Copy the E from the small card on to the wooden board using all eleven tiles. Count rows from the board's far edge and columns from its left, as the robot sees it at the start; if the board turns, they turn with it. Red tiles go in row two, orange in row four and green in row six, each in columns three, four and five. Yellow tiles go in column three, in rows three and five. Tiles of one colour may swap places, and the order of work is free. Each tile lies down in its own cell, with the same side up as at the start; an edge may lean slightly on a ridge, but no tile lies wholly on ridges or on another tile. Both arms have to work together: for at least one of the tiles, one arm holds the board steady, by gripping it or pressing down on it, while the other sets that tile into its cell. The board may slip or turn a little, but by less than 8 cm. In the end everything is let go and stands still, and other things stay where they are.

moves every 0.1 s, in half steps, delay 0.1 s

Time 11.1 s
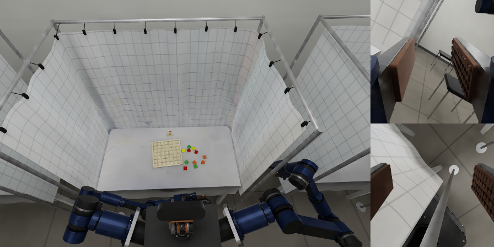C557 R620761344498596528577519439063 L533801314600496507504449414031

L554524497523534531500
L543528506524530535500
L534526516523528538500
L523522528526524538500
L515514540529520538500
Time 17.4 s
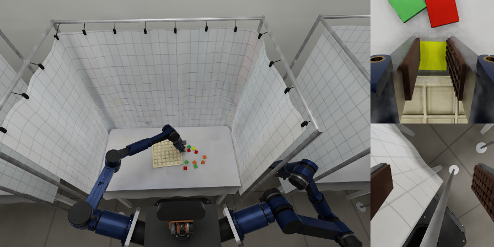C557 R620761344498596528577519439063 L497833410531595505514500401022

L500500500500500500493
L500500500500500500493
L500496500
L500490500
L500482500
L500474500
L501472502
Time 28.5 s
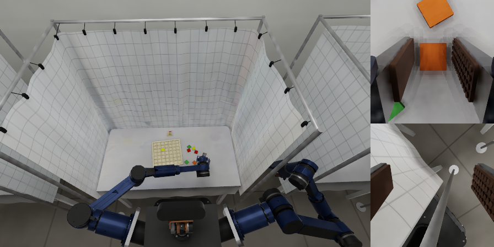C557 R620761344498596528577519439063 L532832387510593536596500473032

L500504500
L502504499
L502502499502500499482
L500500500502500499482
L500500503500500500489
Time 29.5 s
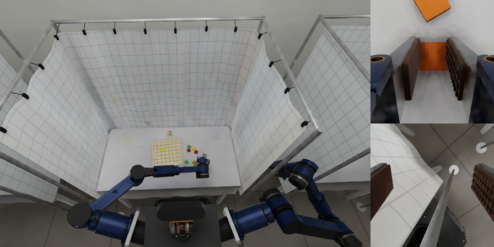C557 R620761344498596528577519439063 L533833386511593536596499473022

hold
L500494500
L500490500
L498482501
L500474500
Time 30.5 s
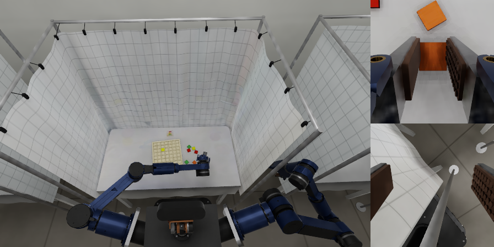C557 R620761344498596528577519439063 L533826386511593536596499472022

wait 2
L493500504
L473500517500496500490
L450502533500490500490
L424504547500486500490
L401504553498484501490
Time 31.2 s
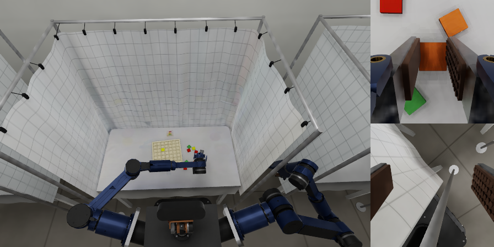C557 R620761344498596528577519439063 L525826391509593536597499477022

L381504554498482501490
L367502549500478500490
L358504539500478500490
L353504532501480502490
L354502521501480502490
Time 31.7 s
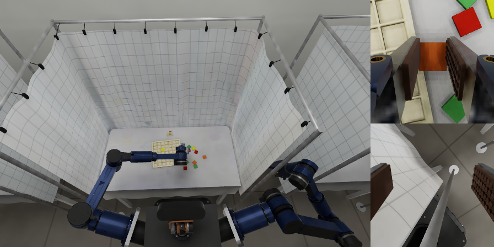C557 R620761344498596528577519439063 L492827403502593537600500496022

L363500509500480500490
L379498501500482500490
L398496498501486502490
L425498494501490502490
L458500496502494499490
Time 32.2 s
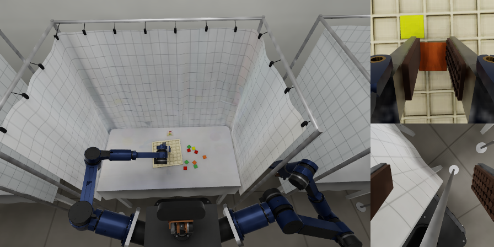C557 R620761344498596528577519439063 L461826404495593537599500511022

L484500500
L496500501
hold
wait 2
L500508500
L501522504
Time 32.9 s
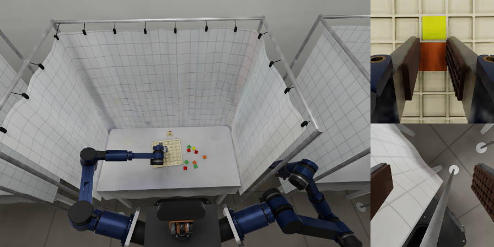C557 R620761344498596528577519439063 L457827403495592538599500513022

L501524504497498500490
L498512501
hold
hold
hold
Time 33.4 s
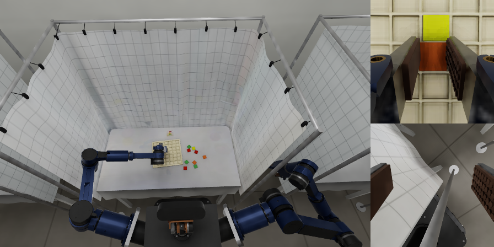C557 R620761344498596528577519439063 L456830404495593537599500514022

hold
L503502500
L503506500
L502508499
L502508499
L502504499
L502502499
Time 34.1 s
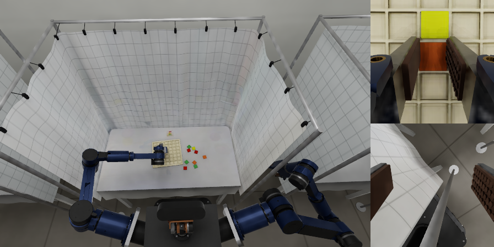C557 R620761344498596528577519439063 L457831404495593537599500514022

L500502500500500500514
L500502500500500500512
L501500502500500500509
hold
hold
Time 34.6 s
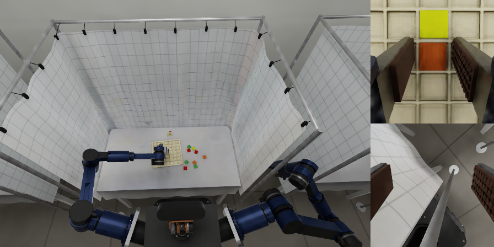C557 R620761344498596528577519439063 L457832404495593537599500514032

hold
L500494500
L500490500
L500484500
L500480500
L498476501
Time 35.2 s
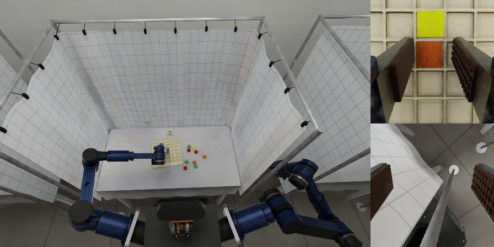C557 R620761344498596528577519439063 L458830404495593537599500514032

L498472501
L500484500
hold
hold
hold
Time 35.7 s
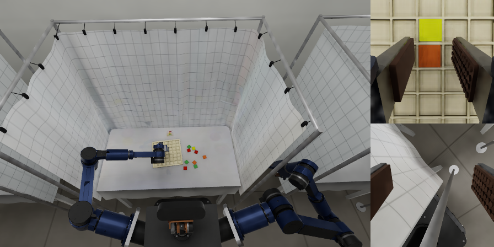C557 R620761344498596528577519439063 L458825404495593537599500514032

L501500502500502500500
L506502501498506501500
L513504500497508503500
L523506499496512501500
L528506500494518502500
L533506499494520502500
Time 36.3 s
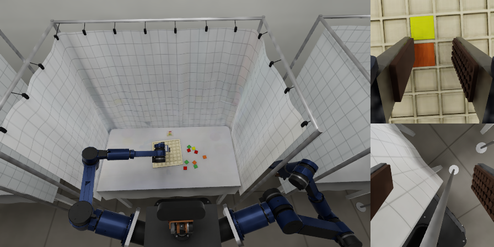C557 R620761344498596528577519439063 L460826404497594534600502505032

L540508498493522501500
L546508499491526502500
L551508497491530502500
L557506497493532501500
L560504497494532499500
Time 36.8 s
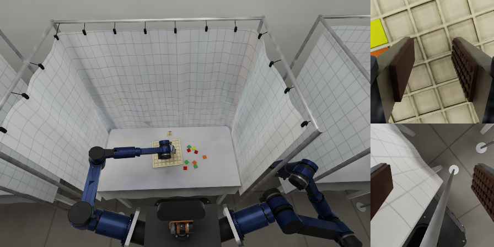C557 R620761344498596528577519439063 L472829403503596527598503479032

L564504496494534499500
L567502494493536498500
L573500492495538497500
L575498493496538495500
L575494490498536494500
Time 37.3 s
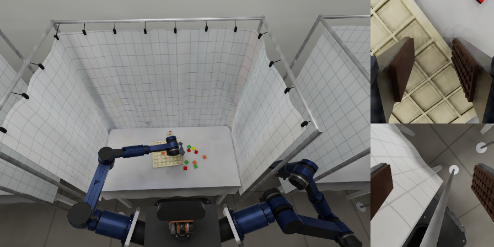C557 R620761344498596528577519439063 L491829402513597519584499446032

L575492490501536494500
L575492493502536493500
L575490490502536490500
L572486490502534490500
L569486490505532491500
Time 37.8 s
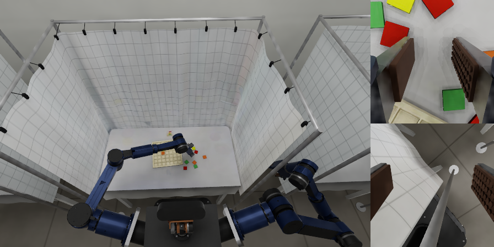C557 R620761344498596528577519439063 L511827400526596513560495420032

L566486490506530492500
L559486490506528492500
L558484491506526492500
L551486492506522492500
L546486493506520492500
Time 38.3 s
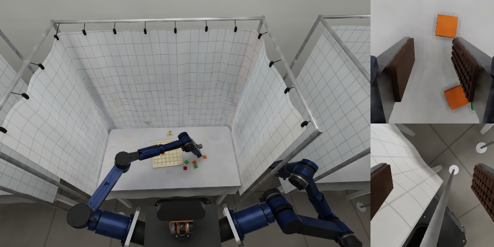C557 R620761344498596528577519439063 L528823397537592510535496406032

L535488495505516493500
L527490496505512496500
L520494496503510497500
L513496497503506497500
L504498499
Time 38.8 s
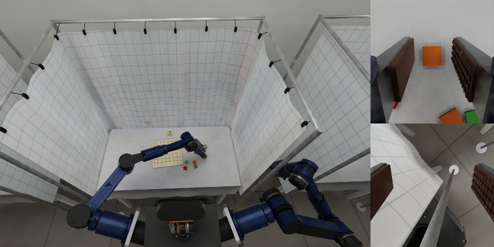C557 R620761344498596528577519439063 L536820396542590509522499403032

hold
hold
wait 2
L500516503500498500500
L501544504500494500500
L500550503
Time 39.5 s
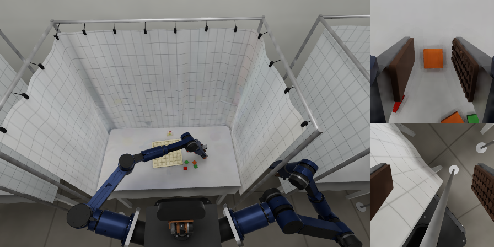C557 R620761344498596528577519439063 L536823397543590510523500403032

L500526497
L499506498
hold
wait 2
L500508500
L503522500
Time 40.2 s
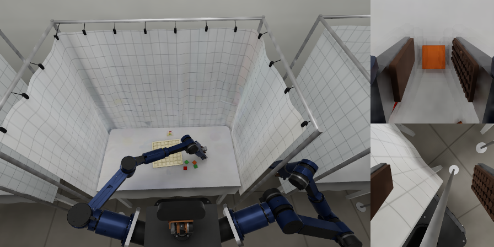C557 R620761344498596528577519439063 L536828397543590510524500403032

L502524499
L500512497
hold
hold
hold
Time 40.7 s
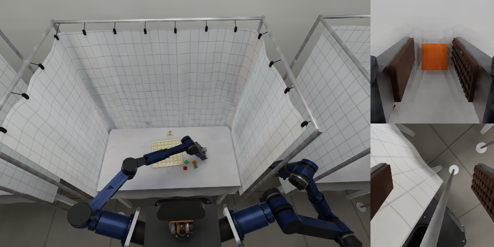C557 R620761344498596528577519439063 L536831397543590510524500403032

hold
L500504500
L502508499
L502508499
L502508499
L502506499
L500504497
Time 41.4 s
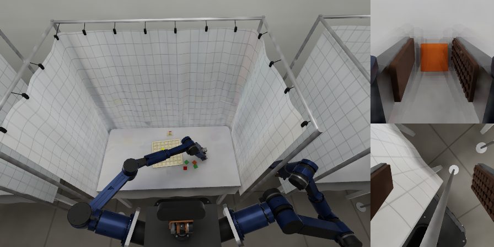C557 R620761344498596528577519439063 L537833397542590510524500403032

L500502500500498500482
L500502500500498500482
L500500500500500500489
L500500500500500500493
L500500500500500500493
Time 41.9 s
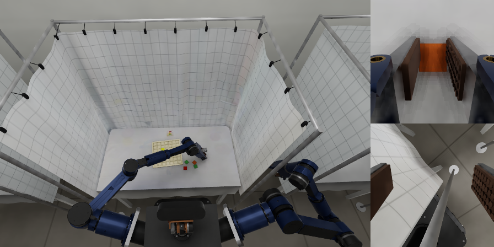C557 R620761344498596528577519439063 L537833397542590511525500403022

L500500500500500500493
L500496500
L500490500
L500482500
L500476500
L498472501
L498472501
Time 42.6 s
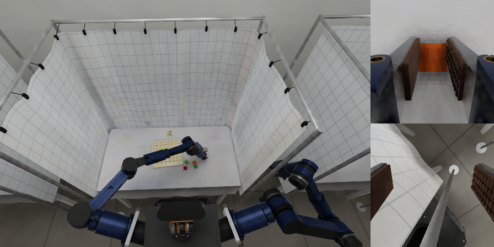C557 R620761344498596528577519439063 L537829396543590511524500403022

L500480503
L500492500
hold
hold
hold
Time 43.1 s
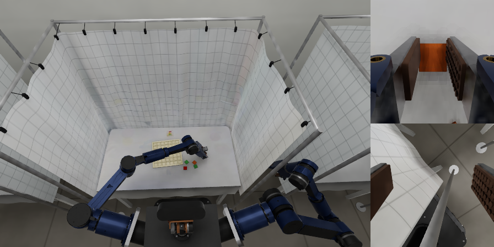C557 R620761344498596528577519439063 L537826396543590510524500403022

hold
L492500506
L470500517500502500490
L440502528500504500490
L412502541500504500490
L389502544500504500490
